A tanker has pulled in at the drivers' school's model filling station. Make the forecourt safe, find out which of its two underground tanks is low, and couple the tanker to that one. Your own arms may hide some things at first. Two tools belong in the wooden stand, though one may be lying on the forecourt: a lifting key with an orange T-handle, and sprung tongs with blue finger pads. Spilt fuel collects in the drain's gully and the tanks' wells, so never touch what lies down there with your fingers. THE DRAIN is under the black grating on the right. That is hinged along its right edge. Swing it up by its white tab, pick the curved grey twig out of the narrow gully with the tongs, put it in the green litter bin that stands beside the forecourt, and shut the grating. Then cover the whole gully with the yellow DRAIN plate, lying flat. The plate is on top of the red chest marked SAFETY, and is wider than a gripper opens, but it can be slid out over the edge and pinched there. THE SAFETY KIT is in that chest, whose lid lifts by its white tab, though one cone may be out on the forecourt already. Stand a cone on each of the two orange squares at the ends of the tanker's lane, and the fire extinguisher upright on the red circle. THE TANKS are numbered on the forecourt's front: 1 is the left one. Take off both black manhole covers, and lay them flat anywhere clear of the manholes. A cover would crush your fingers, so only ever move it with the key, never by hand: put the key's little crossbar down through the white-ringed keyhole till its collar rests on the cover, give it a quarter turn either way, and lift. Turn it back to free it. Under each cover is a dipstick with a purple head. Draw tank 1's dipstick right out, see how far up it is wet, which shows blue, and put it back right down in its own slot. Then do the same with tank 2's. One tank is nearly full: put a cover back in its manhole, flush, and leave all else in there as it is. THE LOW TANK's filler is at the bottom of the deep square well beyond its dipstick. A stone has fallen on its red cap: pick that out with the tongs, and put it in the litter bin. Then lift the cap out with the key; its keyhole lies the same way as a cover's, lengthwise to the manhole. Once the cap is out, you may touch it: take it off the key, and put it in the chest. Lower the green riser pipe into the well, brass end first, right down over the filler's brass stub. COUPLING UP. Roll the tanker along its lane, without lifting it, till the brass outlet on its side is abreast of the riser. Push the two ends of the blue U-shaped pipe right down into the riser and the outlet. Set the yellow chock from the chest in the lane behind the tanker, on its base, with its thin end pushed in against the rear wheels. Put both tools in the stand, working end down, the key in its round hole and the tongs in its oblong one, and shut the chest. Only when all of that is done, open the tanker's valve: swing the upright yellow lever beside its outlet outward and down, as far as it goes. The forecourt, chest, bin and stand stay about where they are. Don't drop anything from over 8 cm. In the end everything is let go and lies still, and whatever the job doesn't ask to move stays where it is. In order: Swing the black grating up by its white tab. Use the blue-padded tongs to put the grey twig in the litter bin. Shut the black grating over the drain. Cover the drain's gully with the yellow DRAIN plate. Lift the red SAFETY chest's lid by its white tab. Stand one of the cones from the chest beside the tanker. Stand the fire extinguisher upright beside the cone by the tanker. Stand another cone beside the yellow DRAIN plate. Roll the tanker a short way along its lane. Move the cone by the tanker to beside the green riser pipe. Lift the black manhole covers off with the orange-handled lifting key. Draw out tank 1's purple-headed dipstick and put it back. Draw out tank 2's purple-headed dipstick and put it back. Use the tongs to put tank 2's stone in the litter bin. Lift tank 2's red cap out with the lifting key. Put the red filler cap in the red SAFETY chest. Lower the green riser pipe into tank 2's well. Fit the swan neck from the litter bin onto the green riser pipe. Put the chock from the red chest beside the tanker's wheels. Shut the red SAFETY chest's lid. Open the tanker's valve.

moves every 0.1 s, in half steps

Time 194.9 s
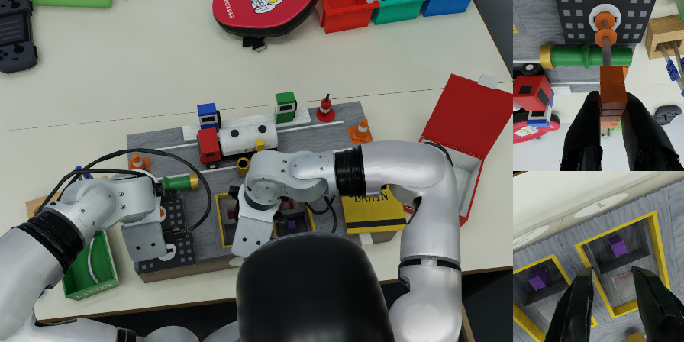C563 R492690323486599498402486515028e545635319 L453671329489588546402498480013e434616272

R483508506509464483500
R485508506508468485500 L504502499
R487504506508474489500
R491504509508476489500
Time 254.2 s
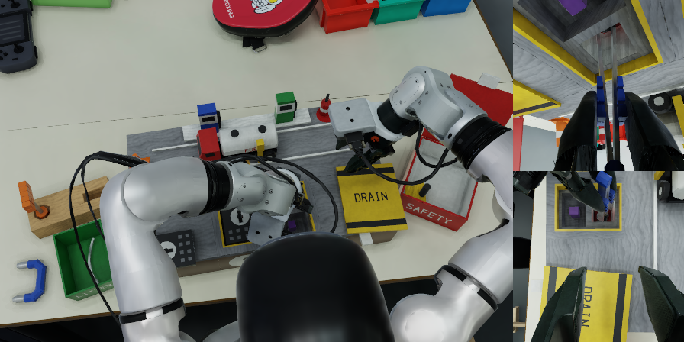C563 R529670343451587491481500598039e571624305 L509687339519587546408500538017e464621304

hold
L498482498
L498462498
L500444498
L506434501
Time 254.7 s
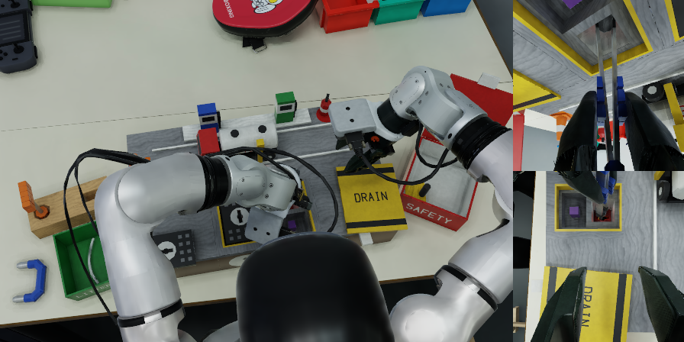C563 R529670343451587491481500598039e571624305 L508682338518587545408499539017e463617302

L506434501
L506434501501500494490
L506456501
L506476501
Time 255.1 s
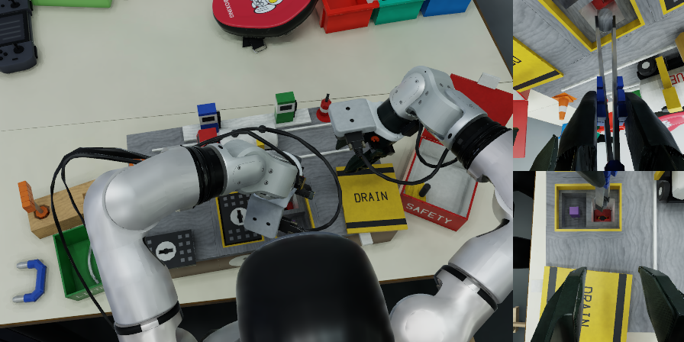C563 R529670343451587491481500598039e571624305 L508674338518587545408499539017e462613299

L486474498501494496490
L468460497503488496490
L445462488503486496490
L434476482500488498490
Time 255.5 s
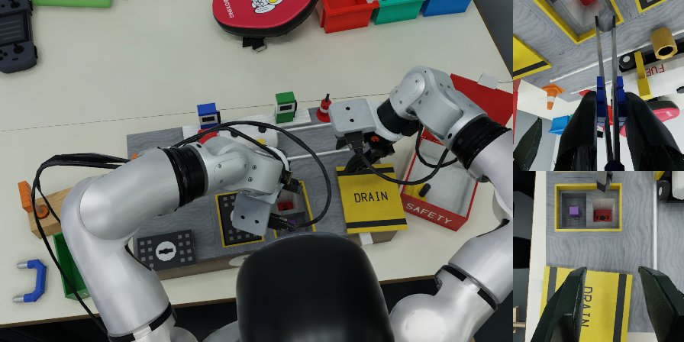C563 R529670343451587491481500598039e571624305 L501669338516587547405500532017e457611295

L430484482500490500490
L432492482500494500490
L428492483502492500490
L427492485502492500490
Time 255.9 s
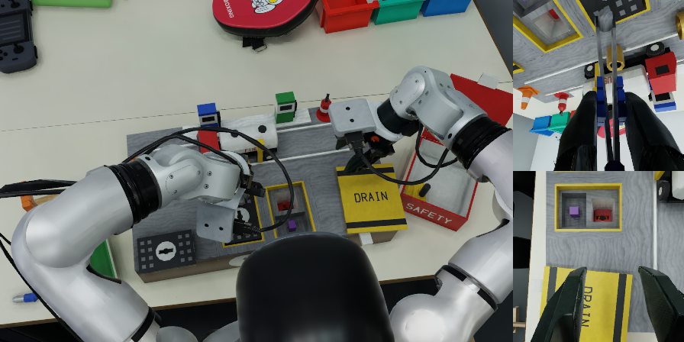C563 R529670343451587491481500598039e571624305 L487667334513587547403501525017e447611288

L429496486502494502490
L427498485502494502490
L429500486502494502490
L427500485502492502490
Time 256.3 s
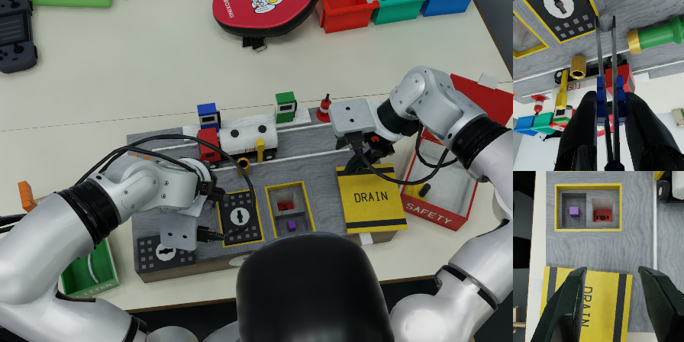C563 R529670343451587490481500598039e571624305 L475667332511587548402501520017e440612280

L425502485502492502490
L433502488502494502490
L433504486502494502490
L427504487502492502490
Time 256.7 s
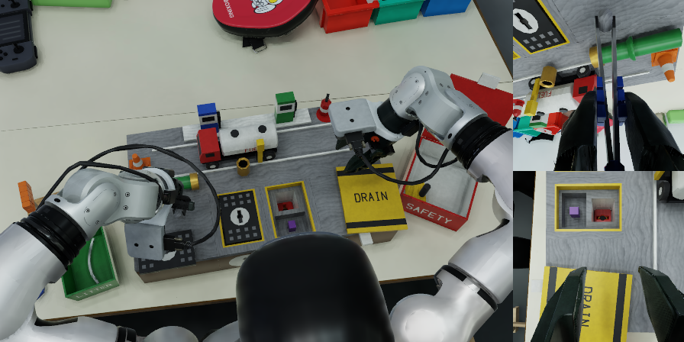C563 R529670343451587490481500598039e571624305 L461668329508587548401501514017e434616272

L440500493502492502490
L442502493502492502490
L436502493502490500490
L429502489504486501490
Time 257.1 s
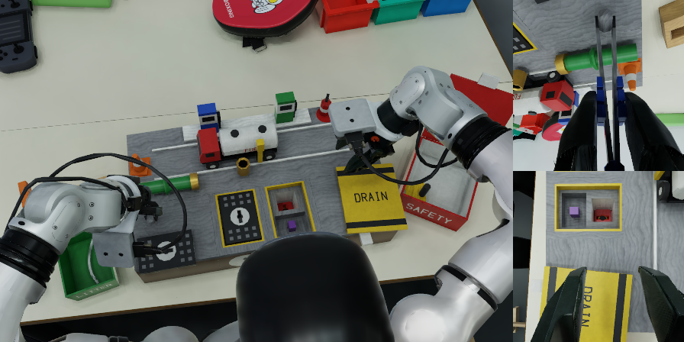C563 R529670343451587490481500598039e571624305 L450669326504587549400501507017e431620265

L431504490502486502490
L436504493502486502490
L438504493502486502490
L444504494502486502490
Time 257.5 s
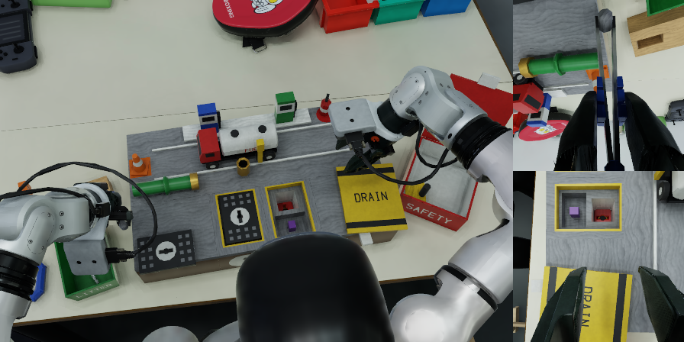C563 R529670343451587490481500598039e571624305 L439670324500587549400501498017e429623261

L448506494502486502490
L454506495502486502490
L456506496502486502490
L460506496502486502490
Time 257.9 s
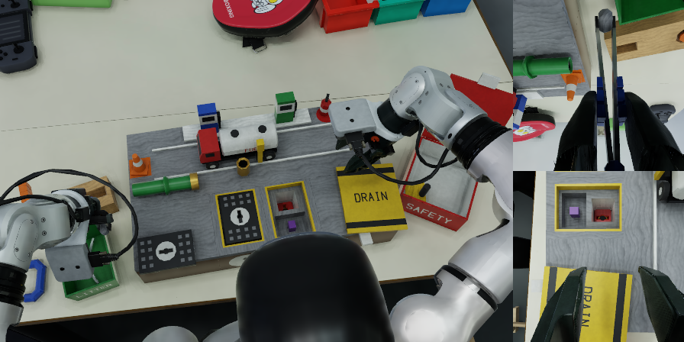C563 R529670343451587490481500598039e571624305 L431672322495587549401500489017e429625259

L462506496502486500490
L464506497502486500490
L466504499502486500490
L466504499502484502490
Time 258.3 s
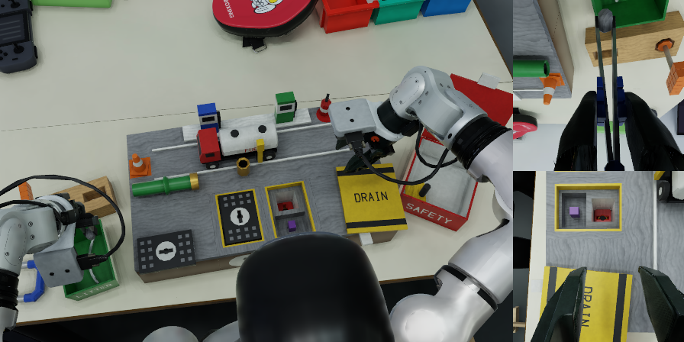C563 R529670343451587490481500598039e571624305 L425673321491588547402501480017e429626258

L466504499502484502490
L466506499504484501490
L466508499504484501490
L476504500504490501490
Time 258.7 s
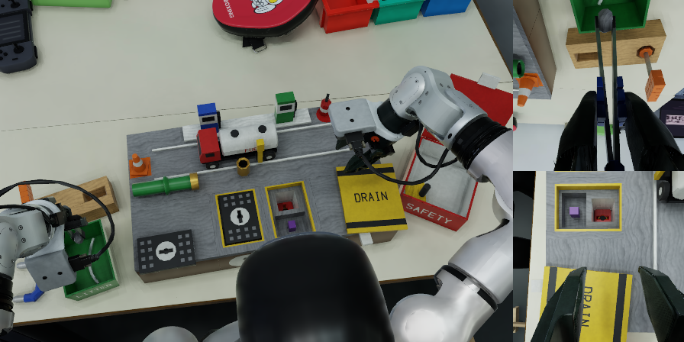C563 R529670343451587490481500598039e571624305 L419675320486587547404500471017e429626257

L480504501502492502490
L482506501502492502490
L482508501502492502490
L487502504504494503490
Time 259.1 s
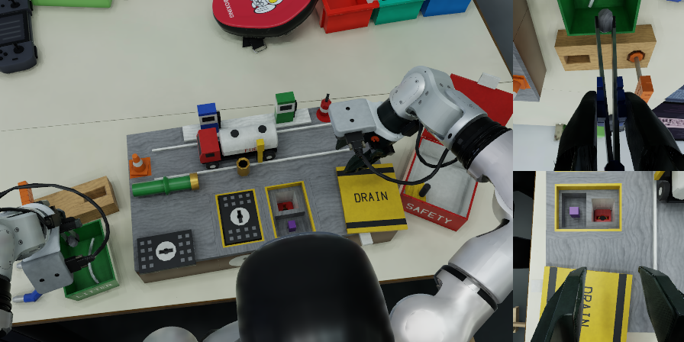C563 R529670343451587490481500598039e571624305 L417677319484588546406500467017e429627257

L489502504504494501490
L489506504504494501490
L490510502502492500490
L489510504502492500490
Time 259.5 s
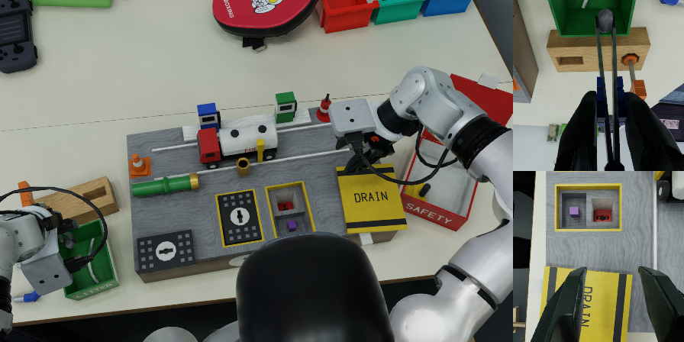C563 R529670343451587490481500598039e571624305 L415679319482587545407500463017e429627257

L493504505
L499498506
L503496507
L503496507
L503496507
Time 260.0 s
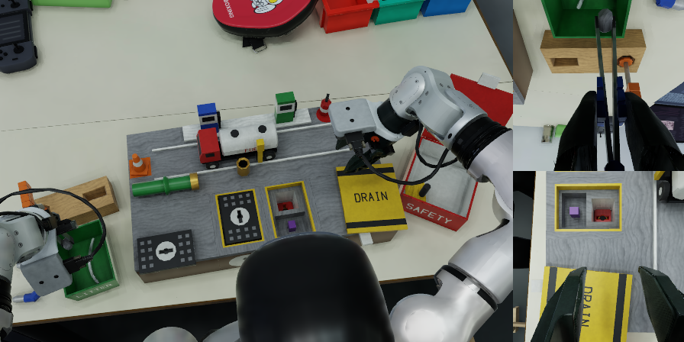C563 R529670343451587490481500598039e571624305 L414680319481587545408500461017e429627257

L503496507
L503496507
L503496505
L501496504
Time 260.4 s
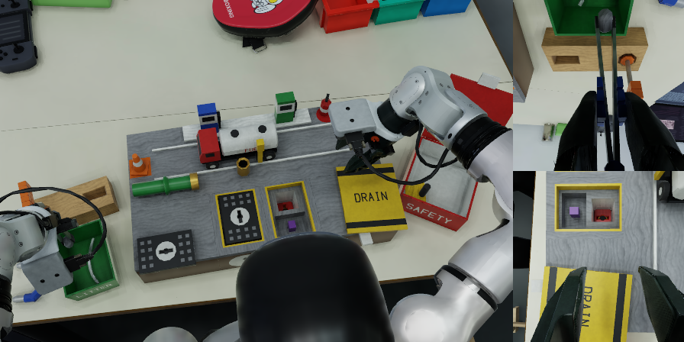C563 R529670343451587490481500598039e571624305 L414679319481587545408500461017e429627257

hold
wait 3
L500504500
L500508500
L498512500500502502490
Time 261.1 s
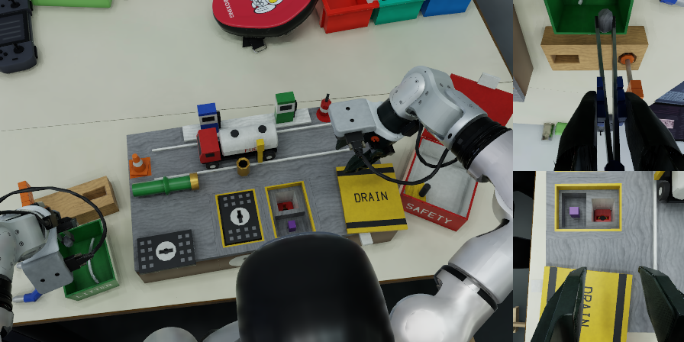C563 R529670343451587490481500598039e571624305 L414680320481587546408501461017e429627258

L500514500
L498522500
L496528499
L496534499
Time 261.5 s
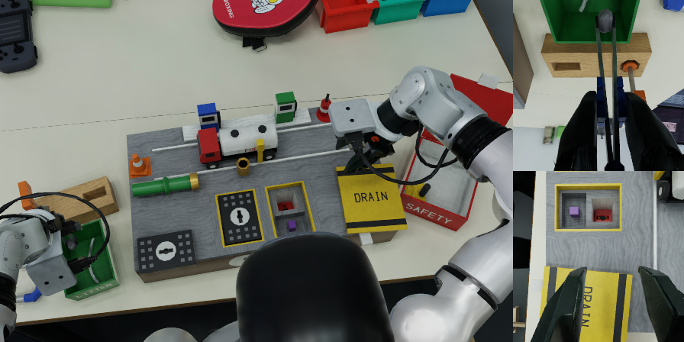C563 R529670343451587490481500598039e571624305 L414683320482587546408501462017e429627258

L498534500
L498532500
L498528500
L496522499
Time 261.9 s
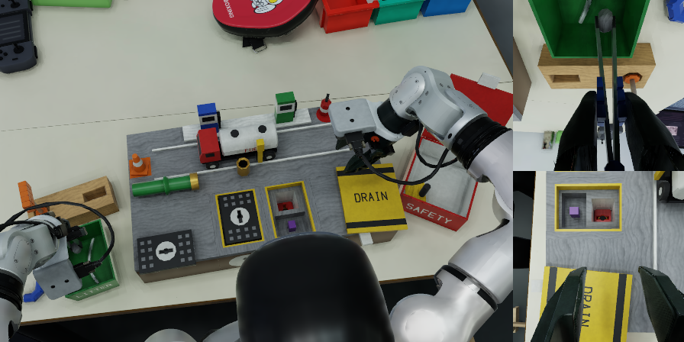C563 R529670343451587490481500598039e571624305 L415689320482587545408501462017e428627260

L496518499
L496518499
L496518497
L496518497
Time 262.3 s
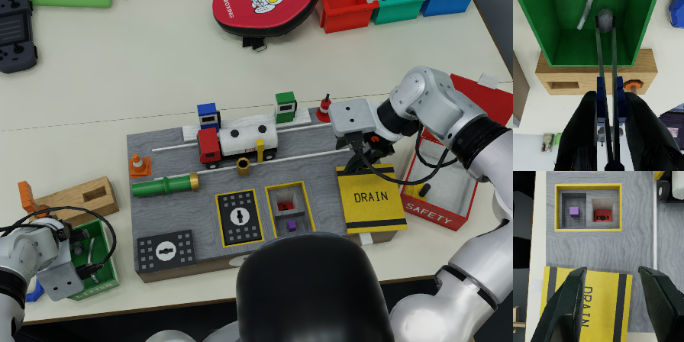C563 R529670343451587490481500598039e571624305 L414691320482587546408501462017e428627261

L498514498
L498512498
L498508498
L499506496
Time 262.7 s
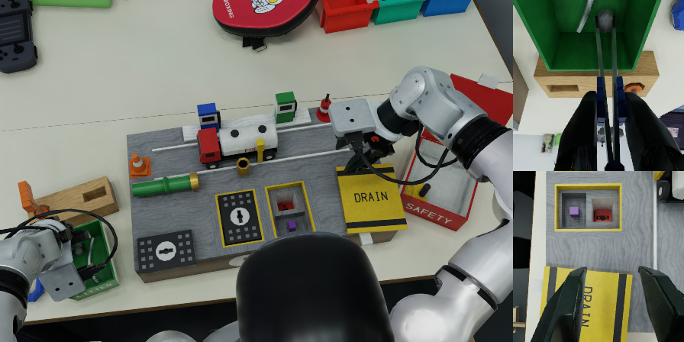C563 R529670343451587490481500598039e571624305 L414693320481587546408500462017e428627262

L499504496500500502514
L499504496
L497504493498500502496
L495504493498500500489
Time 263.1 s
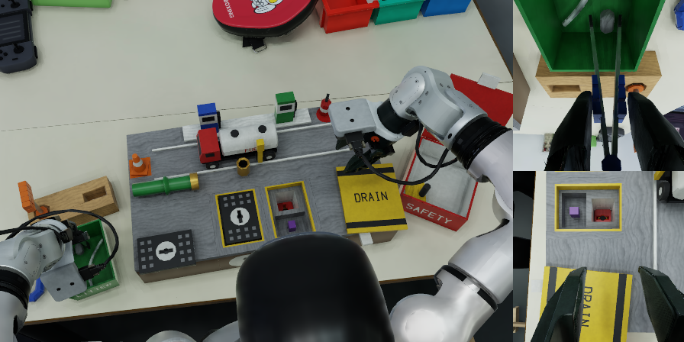C563 R529670343451587490481500598039e571624305 L415693320482587547407501462022e428627262

L495504493498500500493
L497504495
L497504495
L499502496
L499502496
hold
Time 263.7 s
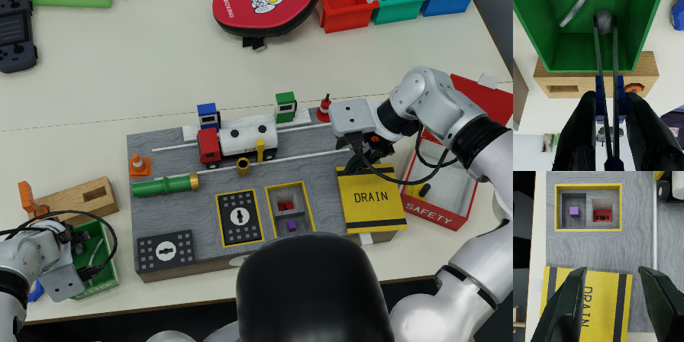C563 R529670343451587490481500598039e571624305 L414693320482587547407501462019e428627261

hold
hold
L500484498
L500464498
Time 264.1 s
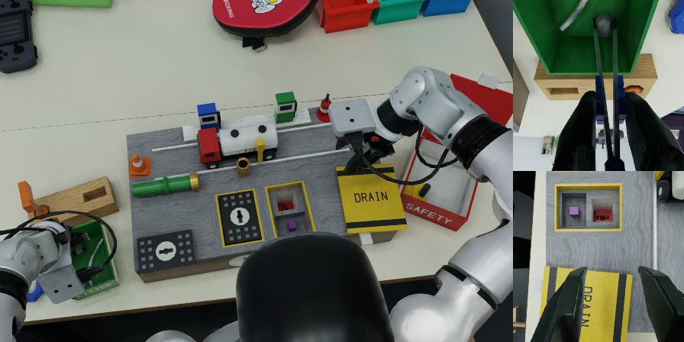C563 R529670343451587490481500598039e571624305 L414692319482588545407500462019e428627261

L502448502
L502440510
L502440510
L502440510
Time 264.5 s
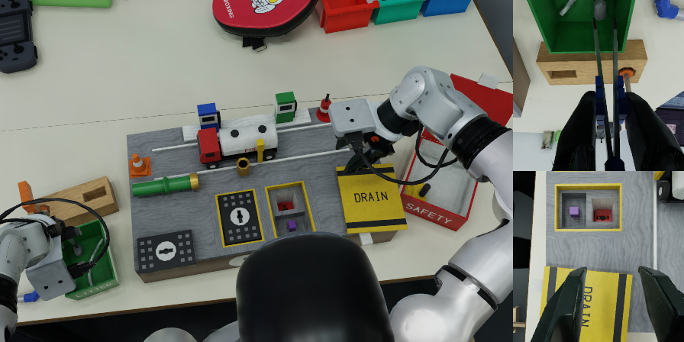C563 R529670343451587490481500598039e571624305 L414684319481588544407499462019e428627258

L504456511
L505476509
L508474517
L510462528508500499500
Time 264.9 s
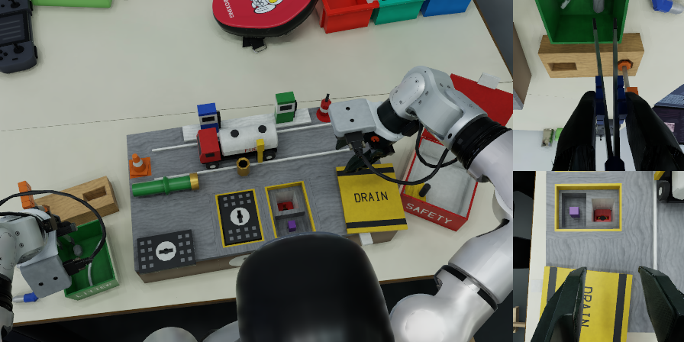C563 R529670343451587490481500598039e571624305 L414680319481588543408498462019e429626258

L514460542508502499500
L515468549508502499500
L516474553508500499500
L514480553508498497500
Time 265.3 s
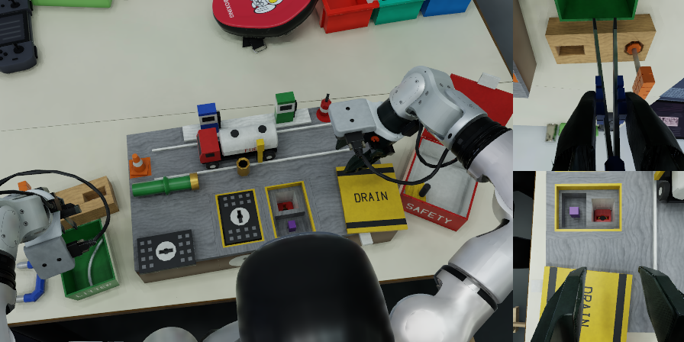C563 R529670343451587490481500598039e571624305 L415677325480588544407498463019e429624263

L515484551508498497500
L513486548508498497500
L514490544508498497500
L514490544508498499500
